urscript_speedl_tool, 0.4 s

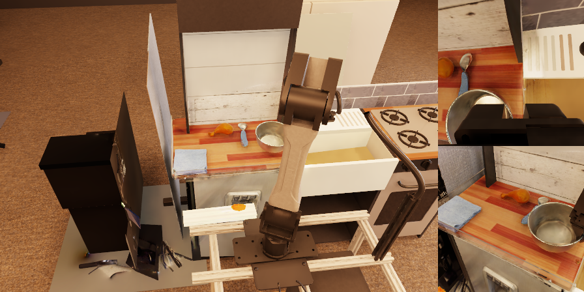R 226 657 793, -20 89 42, 98 17 12, 3. Camera 711, 0 66 75, 100 0 0

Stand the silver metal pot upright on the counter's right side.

speedl(in_tool([-0.008, 0.002, 0.012, -0.01, 0.00, 0.00]), a=5)
rq_move(255)
